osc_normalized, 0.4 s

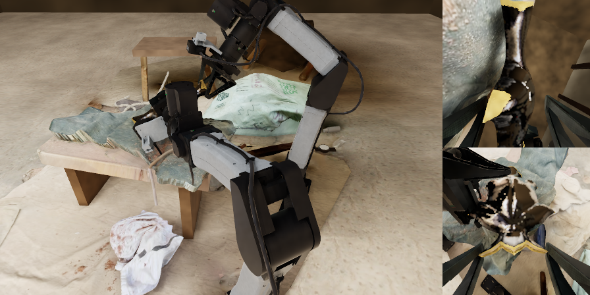R 267 -154 374, 49 38 -78, 61 -79 0, 83. L 334 -75 339, 67 -73 -14, 38 17 91, 76. Camera -65 539 704, 32 -76 -56, -92 -38 -1

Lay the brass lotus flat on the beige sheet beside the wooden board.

[0.005, -0.005, 0.000, 0.000, 0.000, 0.000, -0.23, 0.006, 0.006, 0.002, 0.000, 0.000, 0.000, -0.56]
